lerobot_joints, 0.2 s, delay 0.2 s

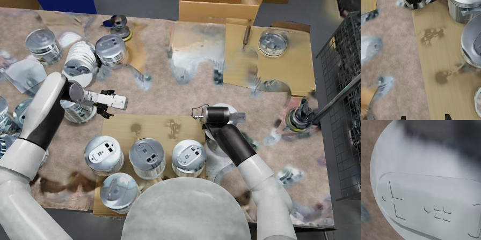R joints 44 14 -43 -60 133 -28 -68, 564 -118 34, 32 8 -94, -95 1 -32, 0. L joints -76 45 78 -66 -6 0 -67, 562 245 189, 25 -36 -90, -93 18 -33, 69. Camera 61 11 1204, 39 -3 -92, -2 -100 2
{"right_j1.pos": 44.1, "right_j2.pos": 14.4, "right_j3.pos": -43.0, "right_j4.pos": -60.5, "right_j5.pos": 132.5, "right_j6.pos": -28.0, "right_j7.pos": -67.6, "right_grip.pos": 0, "left_j1.pos": -76.0, "left_j2.pos": 45.5, "left_j3.pos": 78.1, "left_j4.pos": -65.8, "left_j5.pos": -6.0, "left_j6.pos": 0.5, "left_j7.pos": -66.6, "left_grip.pos": 99}

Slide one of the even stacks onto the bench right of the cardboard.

{"right_j1.pos": 42.3, "right_j2.pos": 15.5, "right_j3.pos": -39.5, "right_j4.pos": -61.2, "right_j5.pos": 130.6, "right_j6.pos": -26.1, "right_j7.pos": -68.3, "right_grip.pos": 0, "left_j1.pos": -76.0, "left_j2.pos": 45.5, "left_j3.pos": 78.1, "left_j4.pos": -65.8, "left_j5.pos": -6.0, "left_j6.pos": 0.5, "left_j7.pos": -66.6, "left_grip.pos": 99}
